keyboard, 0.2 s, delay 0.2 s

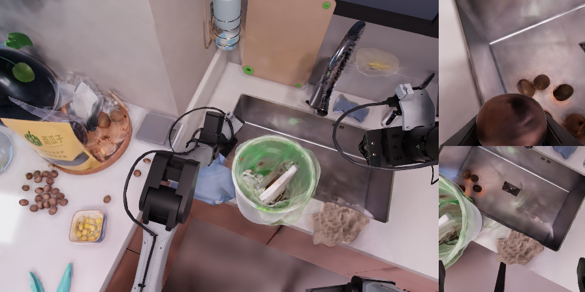R 325 527 265, -4 89 45, 99 -2 12, 98. L 12 909 492, 36 75 56, 75 12 -65, 43. Camera 842, -2 89 45, 100 2 0

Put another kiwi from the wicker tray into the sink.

L> d12 f21 w5 e3 x3
